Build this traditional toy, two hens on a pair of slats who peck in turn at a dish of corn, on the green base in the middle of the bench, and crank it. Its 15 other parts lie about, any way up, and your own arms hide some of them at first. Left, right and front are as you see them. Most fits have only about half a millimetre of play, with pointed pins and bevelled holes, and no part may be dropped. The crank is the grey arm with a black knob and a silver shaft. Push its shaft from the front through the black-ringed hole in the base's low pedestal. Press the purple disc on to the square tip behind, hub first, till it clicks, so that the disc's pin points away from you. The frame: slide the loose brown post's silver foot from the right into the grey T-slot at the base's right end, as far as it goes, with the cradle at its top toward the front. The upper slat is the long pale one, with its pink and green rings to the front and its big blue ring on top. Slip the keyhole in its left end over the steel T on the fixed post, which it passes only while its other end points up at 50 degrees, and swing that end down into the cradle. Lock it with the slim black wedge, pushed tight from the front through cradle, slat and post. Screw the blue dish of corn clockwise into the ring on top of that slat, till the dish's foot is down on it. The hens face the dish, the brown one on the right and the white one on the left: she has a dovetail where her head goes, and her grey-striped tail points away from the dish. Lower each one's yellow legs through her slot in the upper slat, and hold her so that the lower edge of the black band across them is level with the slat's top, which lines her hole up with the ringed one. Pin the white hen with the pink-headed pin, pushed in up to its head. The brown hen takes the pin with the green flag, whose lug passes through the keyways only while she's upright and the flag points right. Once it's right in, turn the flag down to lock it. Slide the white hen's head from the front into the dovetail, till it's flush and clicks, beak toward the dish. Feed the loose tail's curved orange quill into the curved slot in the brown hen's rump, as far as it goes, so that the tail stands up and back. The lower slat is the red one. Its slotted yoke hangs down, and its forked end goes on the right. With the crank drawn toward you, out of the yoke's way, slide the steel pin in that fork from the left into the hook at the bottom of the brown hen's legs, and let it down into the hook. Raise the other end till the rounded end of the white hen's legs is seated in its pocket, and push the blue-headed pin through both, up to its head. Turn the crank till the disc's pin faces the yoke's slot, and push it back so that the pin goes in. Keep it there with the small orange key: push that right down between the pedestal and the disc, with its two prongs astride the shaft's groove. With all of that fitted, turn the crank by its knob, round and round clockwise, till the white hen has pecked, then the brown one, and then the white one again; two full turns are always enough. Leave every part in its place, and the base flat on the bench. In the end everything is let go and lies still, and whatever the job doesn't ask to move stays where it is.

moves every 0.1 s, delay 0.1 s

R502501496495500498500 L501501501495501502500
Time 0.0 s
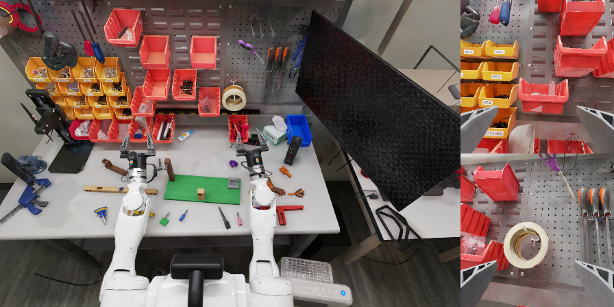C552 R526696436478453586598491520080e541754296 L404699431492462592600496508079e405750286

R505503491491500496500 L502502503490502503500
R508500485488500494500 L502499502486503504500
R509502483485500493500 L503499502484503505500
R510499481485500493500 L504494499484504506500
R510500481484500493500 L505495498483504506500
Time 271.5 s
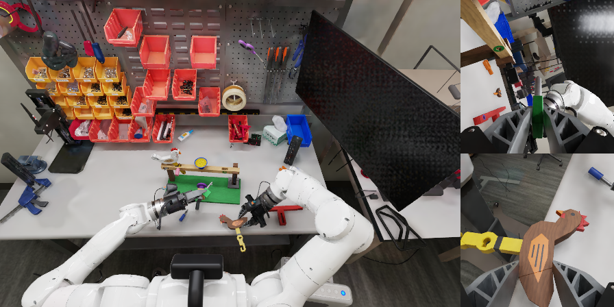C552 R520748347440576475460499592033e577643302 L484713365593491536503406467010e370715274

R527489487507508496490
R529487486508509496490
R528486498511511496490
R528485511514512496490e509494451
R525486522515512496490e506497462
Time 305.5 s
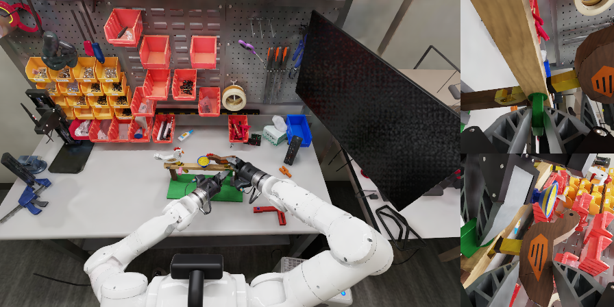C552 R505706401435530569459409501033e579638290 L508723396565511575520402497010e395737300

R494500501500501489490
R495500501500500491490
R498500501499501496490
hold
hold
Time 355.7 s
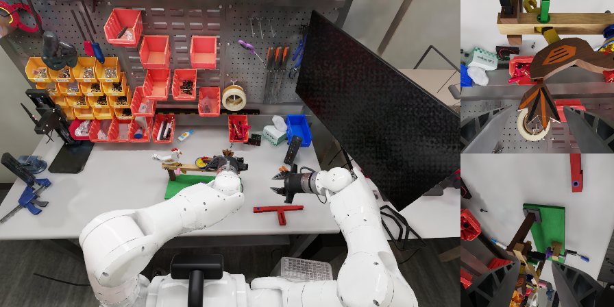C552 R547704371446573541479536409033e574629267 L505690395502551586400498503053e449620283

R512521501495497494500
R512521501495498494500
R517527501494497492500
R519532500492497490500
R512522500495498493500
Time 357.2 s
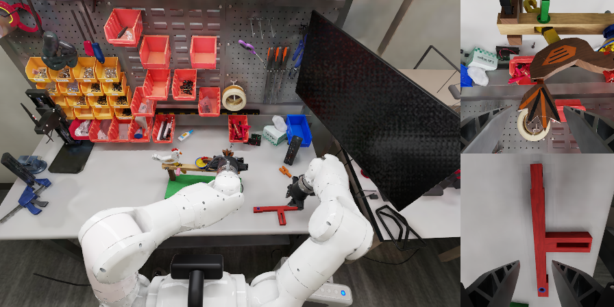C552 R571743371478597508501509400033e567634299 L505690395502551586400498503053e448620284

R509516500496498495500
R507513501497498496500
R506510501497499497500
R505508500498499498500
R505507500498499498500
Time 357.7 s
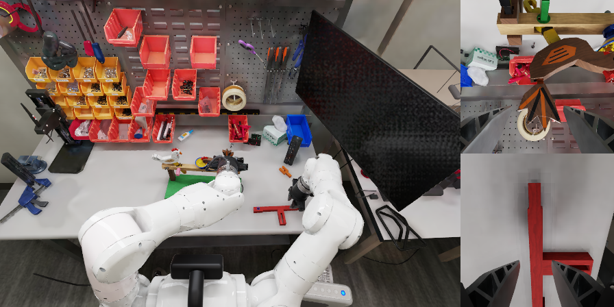C552 R575749371484599502504503400033e566637305 L505690395502551586400498503053e448620284

R504507500499499498500
R504507501499499498500
R504507500498499498500
R503504500
hold
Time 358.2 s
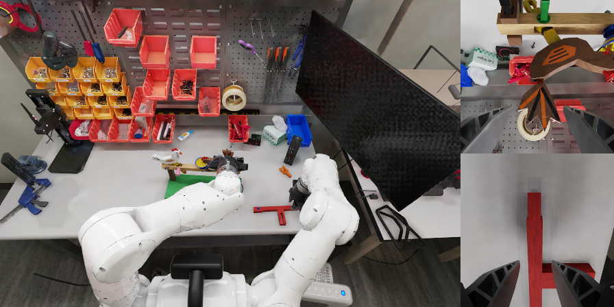C552 R577752371488599499506500400033e565639308 L505690395502551586400498503053e448620284

hold
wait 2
R500508500
R500514501
R499516500
R500511499
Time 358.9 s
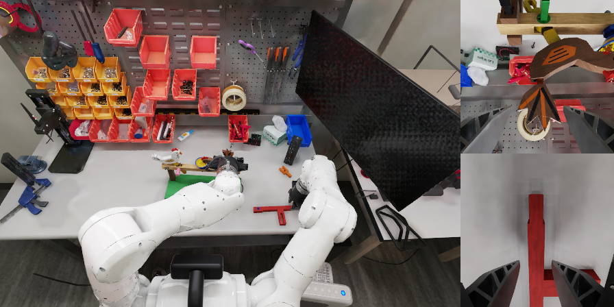C552 R577756372488599499506500400033e565641310 L505690395502551586400498503053e448620284

R500509499
R500509499
R500509499
R500508499
R500508500
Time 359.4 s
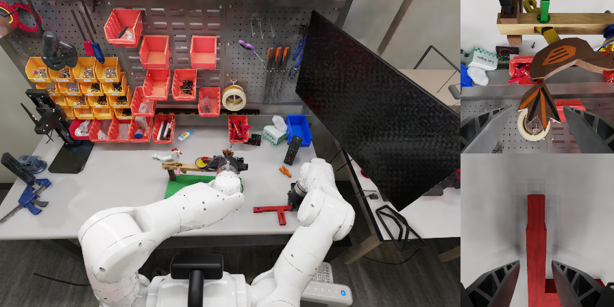C552 R577760372488599499506500400033e565642312 L505690395502551586400498503053e448620284

R500507500
R500504499500500500467
R500502500500500500467
R500501500500500500480
R500501500500500500482
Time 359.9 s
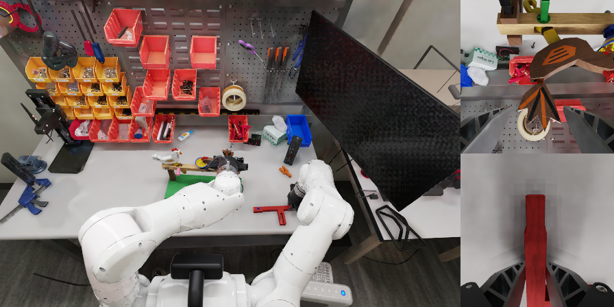C552 R577762371488599499506500400018e565643312 L505690395502551586400498503053e448620284

R500501500500500500482
R500501500500500500482
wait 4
R500493500 L496502490498499498478
R500485500 L491505481496498496478
R499481501 L485514479494497494487
R499481502 L482522481493497492500
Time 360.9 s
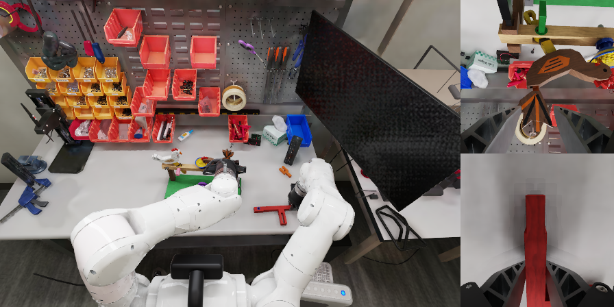C552 R577759371489599498507499400018e565642311 L502692391502554584400502501032e444619283

R498482502 L480527482492497492500
R498487502 L486518489495498495500
R498493502 L486519490495497495500
R498497502 L483524486493496492500
R498498502 L478529483491496492500
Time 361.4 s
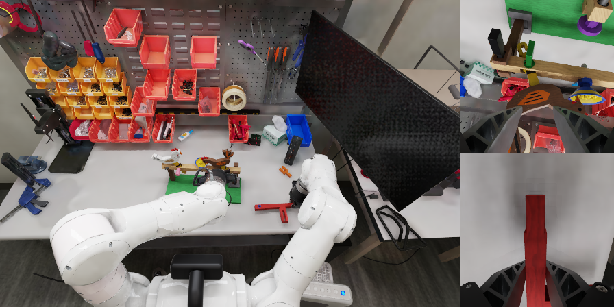C552 R577754371489599498507499400018e565640309 L495702384505562578401514495031e435618283

R497498501 L485521488494497495500
R498499500 L485521488494497494500
L483524485492497492500
L478529483491496492500
L485521489494497494500
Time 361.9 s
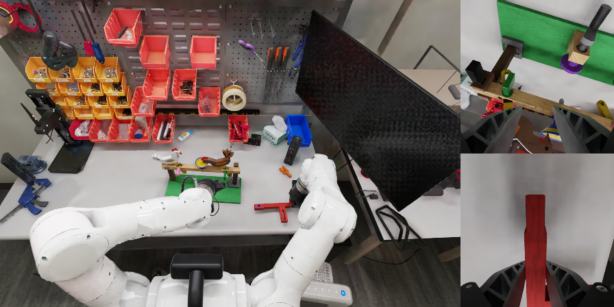C552 R577754371489599499507499400018e565640309 L486713377510570570404526487031e424620285

L484521488494497494500
L482524486493496492500
L478530482491496492500
L485521487494497495500
L493509494494483486500
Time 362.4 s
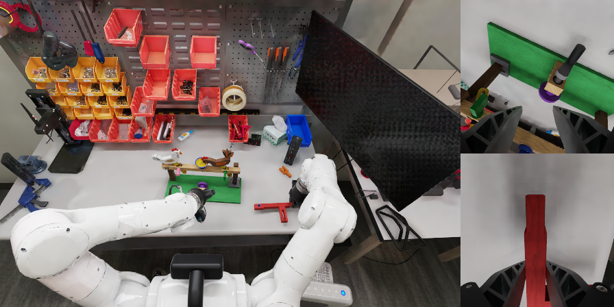C552 R577754371488599499507499400018e565640309 L478724370515577563409535479031e412623287

L499502499493469475500
L502501500493465471500
L502500500493465471500
L503500499493465471500
L503500499493465470500
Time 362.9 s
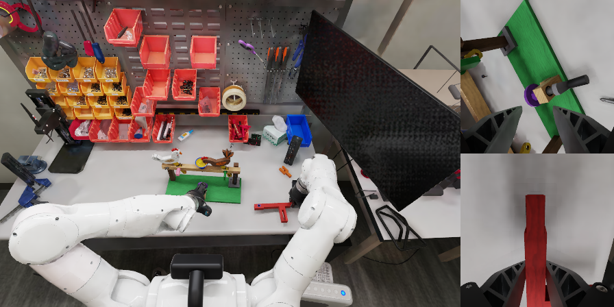C552 R577754371488599499507499400018e565640309 L476726369514577562458561433031e403630293

L503501499493465470500e487517515
L503502499492465471500e500502503
L500500501493462471500
L497498503493459469500
L496499503492457468500e507491493
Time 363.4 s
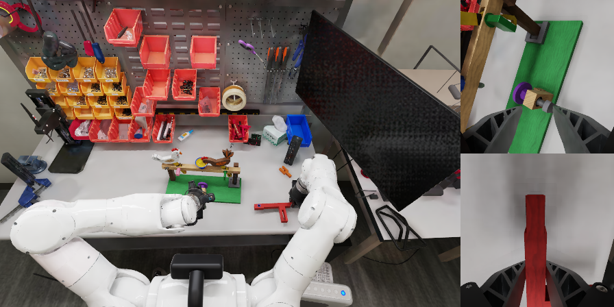C552 R577754371488599499507499400018e565640309 L478726368517578561535553423031e398636299

L495499503492458470500e507492493
L487507500493475484500
L481517495493490494500
L477526490491493496500
L476529488490493496500
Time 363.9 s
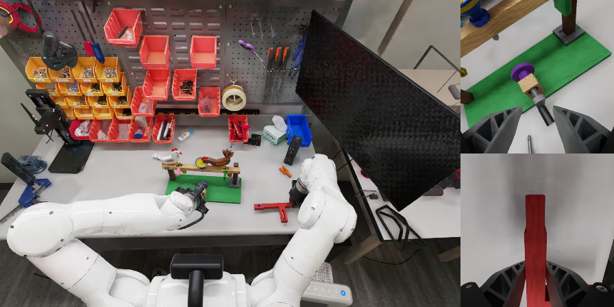C552 R577754371488599499507499400018e565640309 L473730367515580557581523446031e396636297

L479525490491494497500
L479525490491494497500
L478526489491494497500
L479526489491494497500
L487516493495497498500
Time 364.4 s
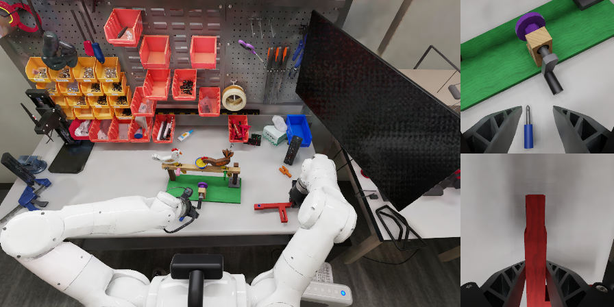C552 R577754371488599499507499400018e565640309 L463743362515588546587510452031e388643297

L489513495496497498500e495503496
L489513494495497498500e496502496
L488512495496497499500
L490509498497497499500
L493507498497497499500
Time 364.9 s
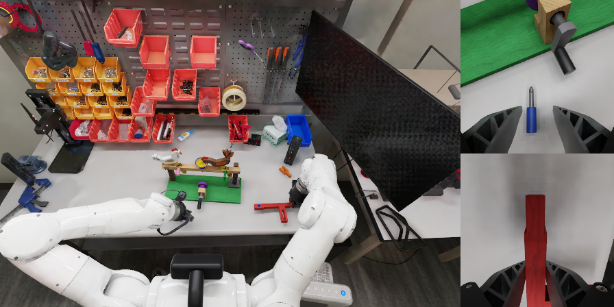C552 R577754371488599499507499400018e565640309 L458749359516590540590503456031e385646295

L494507498498498499500
L494507498498498499500
L494507497497498499500
L494506497497498499500
L495505498
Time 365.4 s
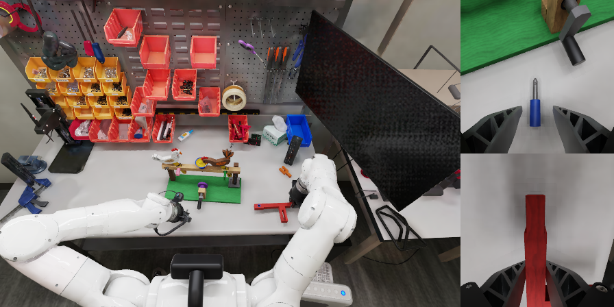C552 R577754371488599499507499400018e565640309 L455752358517592536591500458031e383648295

L497503499
L498502500
hold
hold
hold
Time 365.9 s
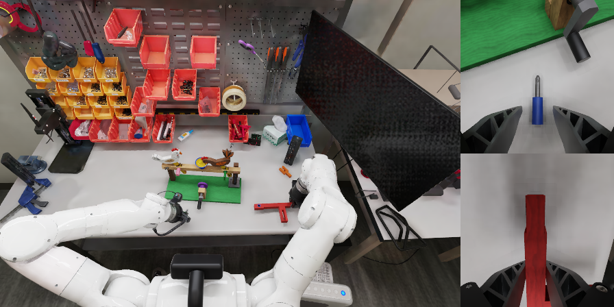C552 R577754371488599499507499400018e565640309 L454753358517592536591499459031e382649295

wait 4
L500508500
L501514500
L501517498
L500513498499500501500
L500510499
L500508500
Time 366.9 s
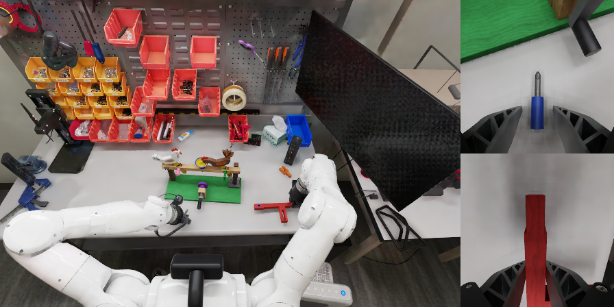C552 R577754371488599499507499400018e565640309 L454759358516592536592499460031e383650298

L500508501
L500508500
L500508500
L500507500
L500504500500500500469
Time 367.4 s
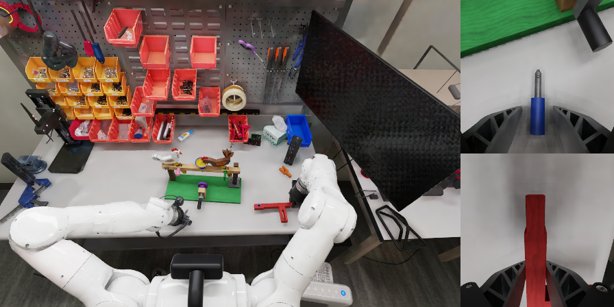C552 R577754371488599499507499400018e565640309 L454762358516592536592499460031e384651301

L500502499500500501469
L498502498499500501483
L499502498499500501487
L499502498499500501487
L499502498500500501487
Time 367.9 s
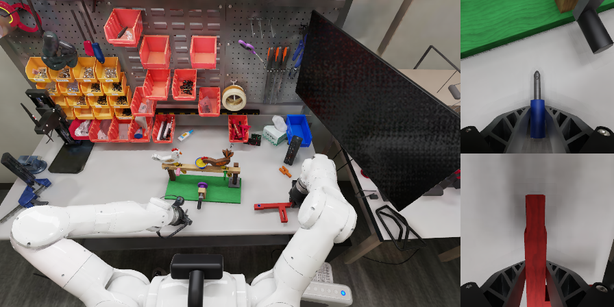C552 R577754371488599499507499400018e565640309 L455763359516592536592500460014e385651301

L499502498
L499502497
L499502497
L499502497
L499502497
L499502498
L499502498
L499502498
L499502498
L499502498
L499502498
L499502498
L499502498
R486494498500502504490 L499489497499500500490
R472489495499503508490 L499476497499500499490
